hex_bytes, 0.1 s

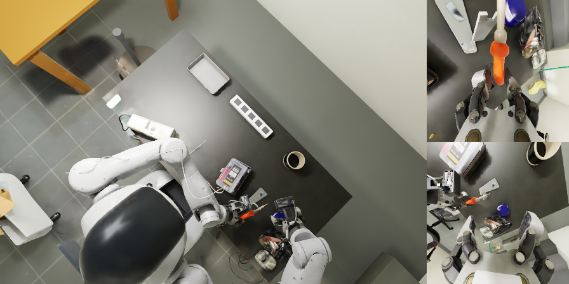R 294 1022 -165, -7 94 33, 97 -1 23, 99. L 149 1212 -210, 68 71 -18, 28 -48 -83, 22. Camera 1275, 0 99 13, 100 0 0

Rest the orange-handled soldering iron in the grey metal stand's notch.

8008008008008008002AF7FA7F9810800800800FFF
